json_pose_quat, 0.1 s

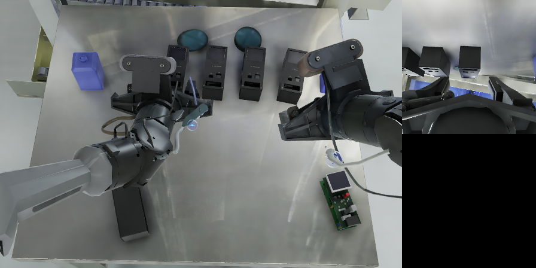R 285 -151 162, 51 22 -83, -36 93 2, 62. L 373 68 76, 81 -10 -58, 9 99 -5, 59. Camera -4 20 712, 41 -1 -91, 1 -100 2
{"right": {"position": [0.285, -0.151, 0.162], "rotation": [0.282, -0.170, 0.942, 0.063], "gripper": 0.062}, "left": {"position": [0.373, 0.068, 0.076], "rotation": [0.458, 0.029, 0.887, -0.042], "gripper": 0.059}}

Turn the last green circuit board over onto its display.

{"right": {"position": [0.237, -0.197, 0.112], "rotation": [0.231, -0.141, 0.962, 0.038]}, "left": {"position": [0.357, 0.046, 0.120], "rotation": [0.439, -0.034, 0.880, -0.181], "gripper": 0.060}}
